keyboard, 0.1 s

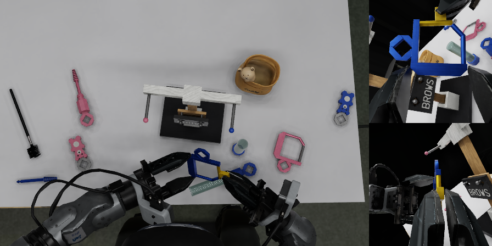R 79 865 62, -75 -32 58, 40 48 78, 7. L 5 879 80, 89 17 42, 12 81 -57, 58. Camera 1028, 0 98 18, 100 0 0

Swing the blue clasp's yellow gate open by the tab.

R> d1 r2 k1 q2 l3 x7 L> x41
